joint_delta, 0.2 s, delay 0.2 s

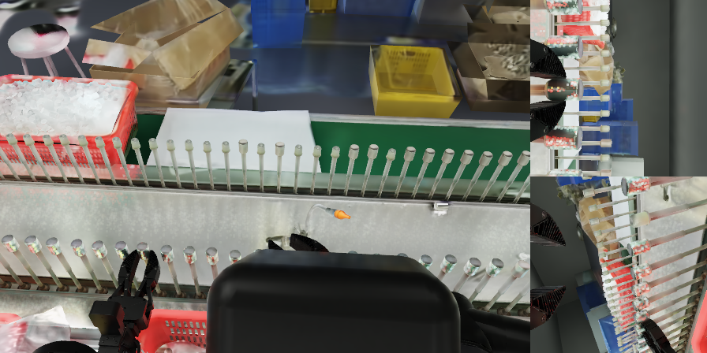R joints -39 -56 76 -140 106 -3 44, 382 22 391, 72 60 -36, -51 80 32, 45. L joints 22 22 -4 -86 20 -32 3, 433 329 235, 100 -1 0, -1 -100 0, 25. Camera -48 37 1063, 67 3 -75, 5 -100 0

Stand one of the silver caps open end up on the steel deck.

R500500500500500500500498 L517512505457504524514491
